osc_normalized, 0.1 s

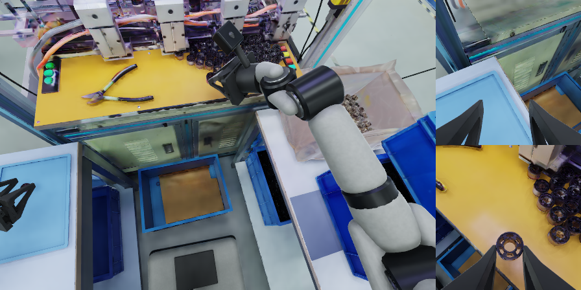R 591 -123 271, 57 55 -61, 71 -71 2, 25. L 433 366 132, 78 -35 -52, -41 -91 1, 42. Camera 268 -40 652, 37 -14 -92, -16 -98 9

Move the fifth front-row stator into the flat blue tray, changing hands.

[-0.057, 0.063, 0.002, -0.004, 0.001, 0.063, 0.55, 0.000, -0.087, 0.047, -0.004, 0.008, -0.094, 0.07]
